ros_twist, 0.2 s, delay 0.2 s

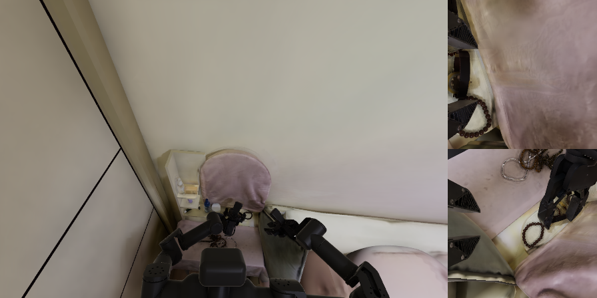R 395 -280 210, 32 39 -87, 79 -62 1, 33. L 518 -103 122, 68 -27 -68, -37 -93 0, 72. Camera -56 3 1339, 69 3 -72, 8 -100 4

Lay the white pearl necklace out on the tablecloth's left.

right_twist: {linear: {x: 0.000, y: 0.000, z: 0.000}, angular: {x: 0.00, y: 0.00, z: 0.00}}
right_gripper: {position: 0.034}
left_twist: {linear: {x: -0.138, y: 0.053, z: 0.120}, angular: {x: 0.01, y: 0.01, z: -0.01}}
left_gripper: {position: 0.073}
